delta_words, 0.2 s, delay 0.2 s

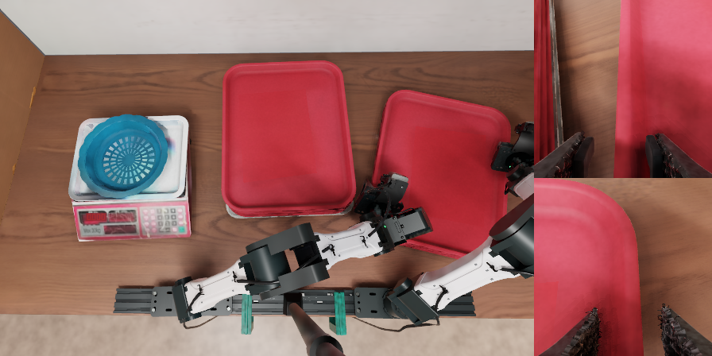R 636 853 360, 30 65 70, 95 -15 -26, 33. L 263 855 256, 10 54 83, 95 20 -25, 31. Camera 916, -2 95 31, 100 2 0

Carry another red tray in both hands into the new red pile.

R right 2 up 24 away 2 tipaway 2 tipright 1 close 1 L right 7 up 19 near 1 tipaway 1 open 1
